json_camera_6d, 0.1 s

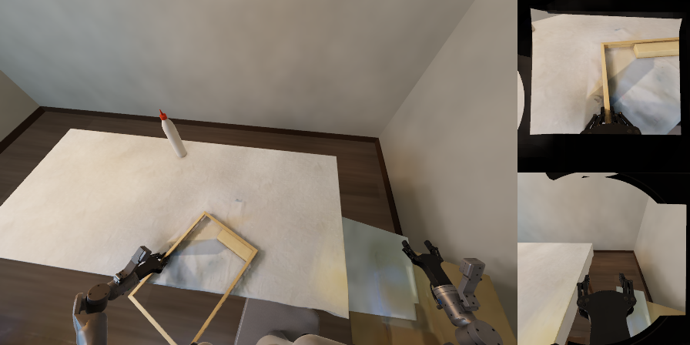R 545 247 703, -1 -67 75, 100 2 3, 72. L -396 358 870, 46 -18 87, 82 48 -33, 12. Camera 942, -1 -55 -84
{"right": {"position": [0.545, 0.247, 0.703], "rotation": [0.032, -0.746, -0.666, 0.999, 0.018, 0.028], "gripper": 0.072}, "left": {"position": [-0.396, 0.358, 0.870], "rotation": [0.356, -0.859, -0.369, 0.815, 0.478, -0.326], "gripper": 0.012}}

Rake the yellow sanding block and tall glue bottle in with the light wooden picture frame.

{"right": {"position": [0.545, 0.247, 0.703], "rotation": [0.032, -0.746, -0.666, 0.999, 0.018, 0.028], "gripper": 0.072}, "left": {"position": [-0.402, 0.361, 0.868], "rotation": [0.355, -0.860, -0.366, 0.818, 0.475, -0.324], "gripper": 0.000}}
